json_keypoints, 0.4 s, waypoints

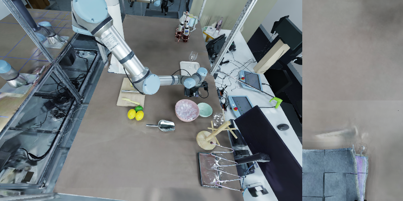R 722 -363 19, 0 0 -100, 8 -100 0, 9. L 420 843 197, -2 -5 -100, 50 -87 3, 87. Camera 370 -1114 1006, -1 55 -83, 100 8 3
{"right": {"points": [722.1, -362.8, 139.1, 720.9, -348.0, 19.1, 723.3, -377.0, 19.1]}, "left": {"points": [422.0, 848.6, 316.8, 446.5, 796.4, 198.8, 393.3, 889.1, 195.2]}}

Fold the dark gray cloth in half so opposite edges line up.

{"right": {"points": [718.5, -366.8, 137.9, 717.4, -356.4, 18.0, 719.1, -376.5, 17.9]}, "left": {"points": [422.0, 848.6, 316.9, 446.7, 796.1, 198.8, 393.1, 889.3, 195.2]}}
